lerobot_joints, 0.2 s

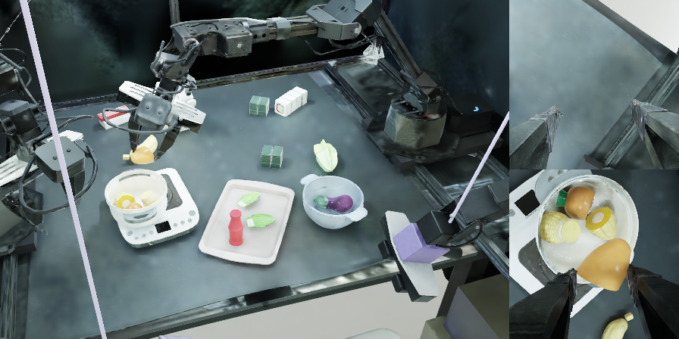R joints 6 38 -43 -1 68 -58, -66 153 173, -4 42 -91, 42 83 37, 34. L joints -55 -23 32 0 67 -2, -227 308 199, -21 -14 -97, -58 81 2, 48. Camera -857 203 744, 74 -24 -62, -31 -95 0
{"right_j1.pos": 6.1, "right_j2.pos": 38.1, "right_j3.pos": -42.6, "right_j4.pos": -1.2, "right_j5.pos": 68.3, "right_j6.pos": -57.9, "right_grip.pos": 51, "left_j1.pos": -55.0, "left_j2.pos": -23.0, "left_j3.pos": 31.7, "left_j4.pos": -0.3, "left_j5.pos": 66.5, "left_j6.pos": -1.6, "left_grip.pos": 72}

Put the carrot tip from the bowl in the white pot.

{"right_j1.pos": 3.4, "right_j2.pos": 39.9, "right_j3.pos": -43.7, "right_j4.pos": 3.6, "right_j5.pos": 69.5, "right_j6.pos": -54.2, "right_grip.pos": 0, "left_j1.pos": -55.0, "left_j2.pos": -23.0, "left_j3.pos": 31.7, "left_j4.pos": -0.3, "left_j5.pos": 66.5, "left_j6.pos": -1.6, "left_grip.pos": 72}
